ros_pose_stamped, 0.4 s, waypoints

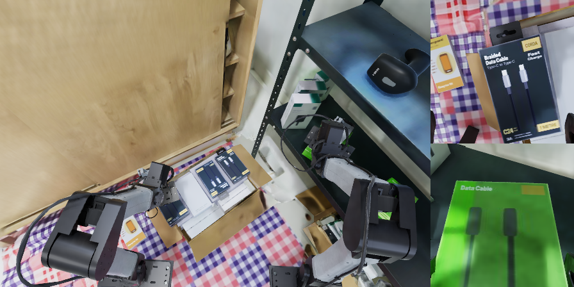R 441 -369 482, 65 -50 -58, -59 -81 3, 97. L 245 234 354, 27 13 -95, 39 -92 -1, 98. Camera -8 31 1226, 49 1 -87, 4 -100 2
right_pose: {position: {x: 0.4414, y: -0.3693, z: 0.4820}, orientation: {x: 0.847, y: -0.268, z: 0.431, w: 0.157}}
right_gripper: {position: 0.0973}
left_pose: {position: {x: 0.2453, y: 0.2343, z: 0.3543}, orientation: {x: -0.968, y: -0.198, z: -0.149, w: 0.035}}
left_gripper: {position: 0.0976}

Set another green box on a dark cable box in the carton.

right_pose: {position: {x: 0.4315, y: -0.3717, z: 0.4720}, orientation: {x: 0.844, y: -0.306, z: 0.415, w: 0.146}}
right_gripper: {position: 0.0982}
left_pose: {position: {x: 0.2454, y: 0.2342, z: 0.3543}, orientation: {x: -0.967, y: -0.203, z: -0.148, w: 0.035}}
left_gripper: {position: 0.0982}
